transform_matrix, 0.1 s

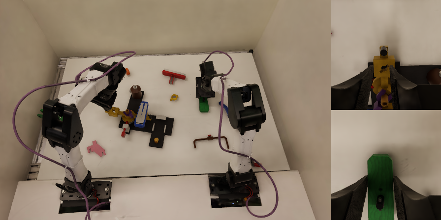R 451 -235 22, 49 -1 -87, -3 -100 0, 40. L 344 230 126, 13 48 -87, 97 -24 1, 27. Camera -169 -24 945, 51 -1 -86, -4 -100 -1
right matrix: 0.871 -0.032 0.490 0.451 -0.030 -0.999 -0.012 -0.235 0.490 -0.004 -0.872 0.022; gripper: 0.040
left matrix: 0.200 0.971 0.129 0.344 0.845 -0.237 0.480 0.230 0.497 0.013 -0.868 0.126; gripper: 0.027

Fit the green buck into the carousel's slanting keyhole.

right matrix: 0.939 -0.097 0.329 0.408 -0.115 -0.993 0.037 -0.220 0.323 -0.073 -0.944 0.058; gripper: 0.025
left matrix: 0.258 0.952 0.163 0.336 0.798 -0.305 0.520 0.235 0.545 -0.004 -0.838 0.147; gripper: 0.058
